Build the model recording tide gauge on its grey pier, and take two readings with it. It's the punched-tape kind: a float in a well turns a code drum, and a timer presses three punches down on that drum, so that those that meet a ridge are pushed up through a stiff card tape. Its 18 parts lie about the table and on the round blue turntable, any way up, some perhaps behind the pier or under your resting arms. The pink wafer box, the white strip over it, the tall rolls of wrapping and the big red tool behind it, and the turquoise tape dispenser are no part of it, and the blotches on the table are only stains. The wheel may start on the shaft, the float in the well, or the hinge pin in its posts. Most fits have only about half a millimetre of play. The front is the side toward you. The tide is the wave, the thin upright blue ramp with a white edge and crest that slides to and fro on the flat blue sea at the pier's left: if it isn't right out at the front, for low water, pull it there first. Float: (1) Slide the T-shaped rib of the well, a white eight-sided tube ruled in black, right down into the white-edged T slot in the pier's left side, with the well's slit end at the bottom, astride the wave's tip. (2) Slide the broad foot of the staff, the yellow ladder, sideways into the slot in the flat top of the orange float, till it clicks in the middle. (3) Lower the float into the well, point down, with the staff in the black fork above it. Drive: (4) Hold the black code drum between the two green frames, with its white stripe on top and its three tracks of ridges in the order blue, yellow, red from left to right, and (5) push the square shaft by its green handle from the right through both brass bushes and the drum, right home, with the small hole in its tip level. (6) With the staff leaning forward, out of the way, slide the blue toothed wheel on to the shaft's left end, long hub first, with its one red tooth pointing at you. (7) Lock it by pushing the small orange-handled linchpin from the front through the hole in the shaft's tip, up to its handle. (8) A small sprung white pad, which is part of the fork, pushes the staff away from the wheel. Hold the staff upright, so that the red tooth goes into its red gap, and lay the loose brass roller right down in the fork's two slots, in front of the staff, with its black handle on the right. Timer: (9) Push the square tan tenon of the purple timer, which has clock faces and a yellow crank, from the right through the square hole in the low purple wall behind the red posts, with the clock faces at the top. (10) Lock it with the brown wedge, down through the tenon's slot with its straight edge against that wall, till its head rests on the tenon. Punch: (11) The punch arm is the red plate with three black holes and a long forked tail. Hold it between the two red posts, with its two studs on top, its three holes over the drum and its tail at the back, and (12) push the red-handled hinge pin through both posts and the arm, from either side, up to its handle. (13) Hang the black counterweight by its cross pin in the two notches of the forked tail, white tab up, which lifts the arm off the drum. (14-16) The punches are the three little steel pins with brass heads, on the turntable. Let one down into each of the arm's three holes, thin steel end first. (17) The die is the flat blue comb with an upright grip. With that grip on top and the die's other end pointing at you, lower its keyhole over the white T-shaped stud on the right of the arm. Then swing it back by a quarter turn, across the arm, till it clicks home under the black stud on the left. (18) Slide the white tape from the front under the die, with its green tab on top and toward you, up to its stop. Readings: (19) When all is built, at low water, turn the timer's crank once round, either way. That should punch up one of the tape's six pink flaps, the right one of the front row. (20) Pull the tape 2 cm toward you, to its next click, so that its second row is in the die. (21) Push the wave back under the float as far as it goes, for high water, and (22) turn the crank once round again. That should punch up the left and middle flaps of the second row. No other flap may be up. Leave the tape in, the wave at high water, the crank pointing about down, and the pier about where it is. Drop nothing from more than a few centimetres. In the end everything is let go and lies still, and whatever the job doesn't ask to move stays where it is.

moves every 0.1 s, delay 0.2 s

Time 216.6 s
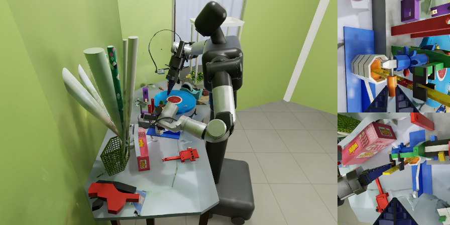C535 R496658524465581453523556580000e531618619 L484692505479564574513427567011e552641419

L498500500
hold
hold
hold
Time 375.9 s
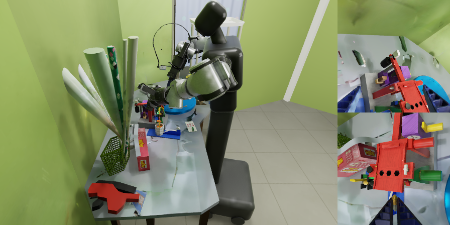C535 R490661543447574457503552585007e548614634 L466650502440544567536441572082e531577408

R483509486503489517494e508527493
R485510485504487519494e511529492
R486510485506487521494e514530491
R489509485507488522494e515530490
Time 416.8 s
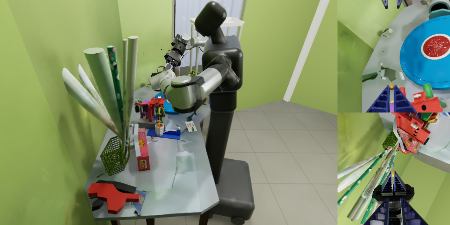C535 R497634568457543421585550481017e588607645 L484642541494544590584550481007e512596417

R503502507e505497500
R500501503
R500501502
hold
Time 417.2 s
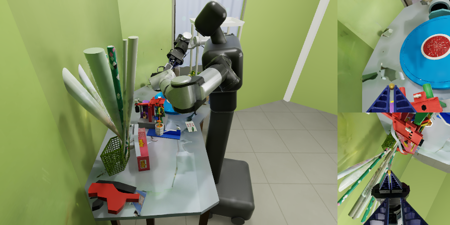C535 R500634571457544421585550481017e593605644 L484642541494544590584550481007e512596417

hold
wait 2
L500489500
L500478500
L500463502
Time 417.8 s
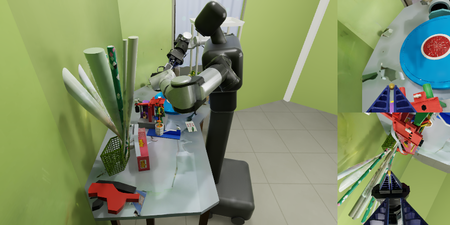C535 R500634572457544421585550481017e593605644 L484641541494544590585550482007e512594417

L500456501
L500456501
L500460501
L500477501
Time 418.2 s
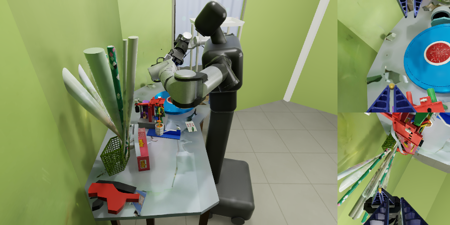C535 R500634572457544421585550481017e593605644 L484626541494544590585549482007e513589417

L499492501
hold
hold
L498502500e499501501
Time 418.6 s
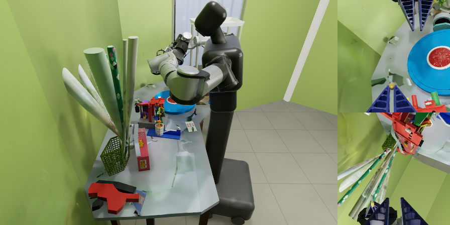C535 R500634572457544421585550481017e593605644 L484620541494543590585550482007e513586417

L494509501498500497494e493503505
L490520504495501493494e486507512
L489530506493503491494e479509519
L490538507490505488494e475509525
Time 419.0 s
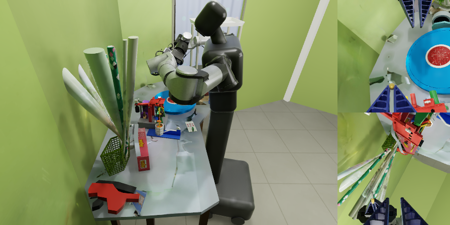C535 R500634572457544421585550481017e593605644 L482624542497547588587545479007e510587420

L494546507487507487494e472508532
L498549507486508487494e472505537
L503550504484510487494e473501542
L505547500482512489494e476497547
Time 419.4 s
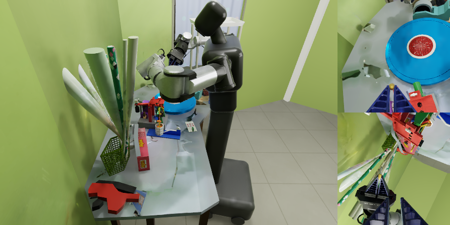C535 R500634572457544421585550481017e593605644 L482645544519562576590521461007e499590435

L504542497482512491494e479494549
L502534494483512494494e484491548
L498526491484511496494e489490546
L495517490486509498494e493489541
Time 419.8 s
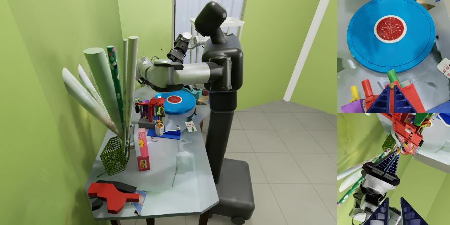C535 R500634572457544421585550481017e593605644 L484661543538574556583500444007e492589451

L493510491488507499494e497490534
L494505493491505500494e499492526
L495502497495502501494e500494515
L497500499e500497506
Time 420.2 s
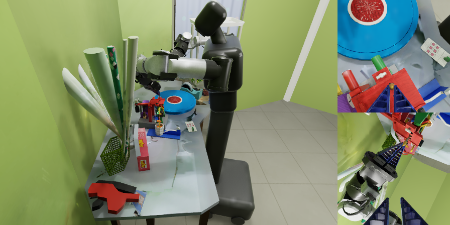C535 R500634572457544421585550481017e593605644 L483666539545581537576487436007e489585464

hold
hold
hold
hold
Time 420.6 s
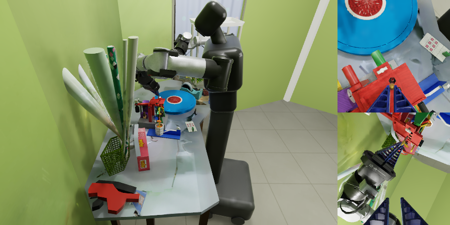C535 R500634572457544421585550481017e593605644 L482666539545582536576487436007e489584467

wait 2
L501502500
L501503501
L501503501
L501503500
L501504500
L501504500
L501504500
L501504499
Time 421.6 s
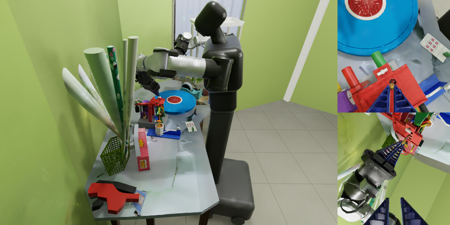C535 R500634572457544421585550481017e593605644 L482667539545582536576487436007e489585467

L501504499
L501504499
L500504499
L500505499e499508498
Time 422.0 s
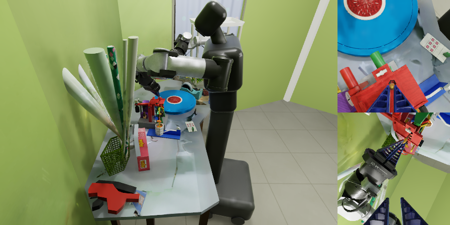C535 R500634572457544421585550481017e593605644 L483668539545582536576487436007e489585467

L501505500e499508498
L500500500
L500500500
hold
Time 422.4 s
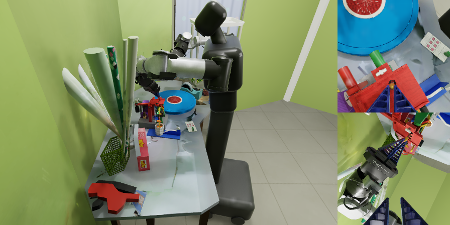C535 R500634572457544421585550481017e593605644 L483669539545582536575486436007e489587467

hold
L499498501
L499495501
L499493500
L498492501
L499495501
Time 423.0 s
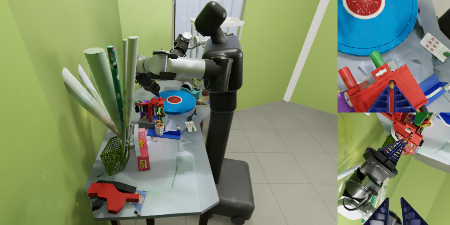C535 R500634572457544421585550481017e593605644 L483668539545582536575487436007e489586467

L499498501
hold
hold
L501500500
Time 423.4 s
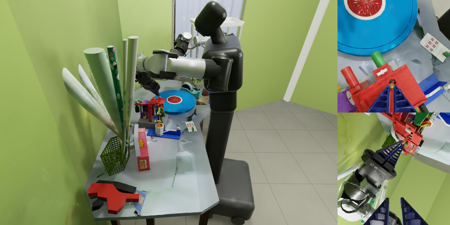C535 R500634572457544421585550481017e593605644 L483667539545582536576486436007e489586467

L501501500
L501502500501500500494
L501503500
L501504499
L501503499
L501503499
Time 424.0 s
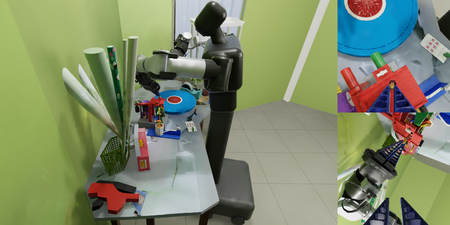C535 R500634572457544421585550481017e593605644 L483667540545581537576487436007e489586466

L500504499
L500505498
L500505499
L501505499
